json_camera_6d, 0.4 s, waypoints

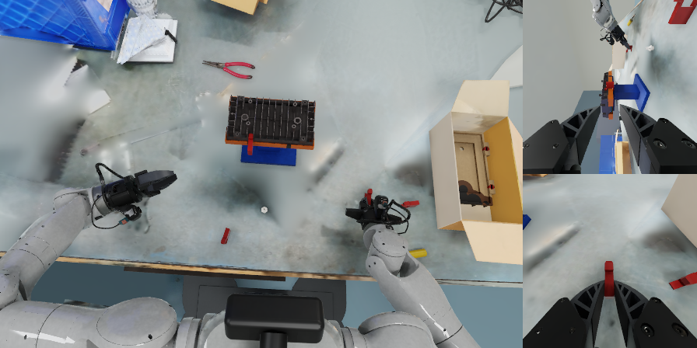R 314 85 1042, 11 -44 89, 99 16 -4, 12. L -236 5 919, 94 -34 10, 1 31 95, 40. Camera 1038, 0 -31 -95
{"right": {"position": [0.314, 0.085, 1.042], "rotation": [0.123, -0.882, -0.455, 0.986, 0.160, -0.043], "gripper": 0.012}, "left": {"position": [-0.236, 0.005, 0.919], "rotation": [0.352, 0.889, -0.293, 0.007, 0.311, 0.950], "gripper": 0.040}}

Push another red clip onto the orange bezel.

{"right": {"position": [0.351, 0.015, 0.917], "rotation": [0.254, -0.841, -0.478, 0.967, 0.222, 0.123], "gripper": 0.000}, "left": {"position": [-0.236, 0.005, 0.920], "rotation": [0.352, 0.889, -0.293, 0.006, 0.311, 0.950], "gripper": 0.040}}
